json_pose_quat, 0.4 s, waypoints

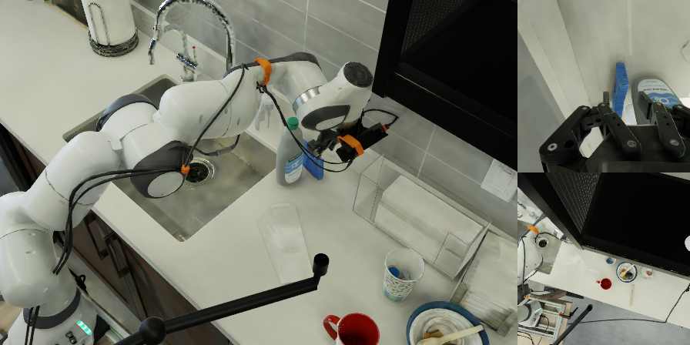R 723 -232 116, 12 23 -97, -97 24 -7, 42. Camera -153 -737 1203, 49 42 -76, 64 -77 0
{"arm": {"position": [0.723, -0.232, 0.116], "rotation": [0.121, -0.615, 0.777, 0.054], "gripper": 0.042}}

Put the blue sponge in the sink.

{"arm": {"position": [0.726, -0.219, 0.057]}}
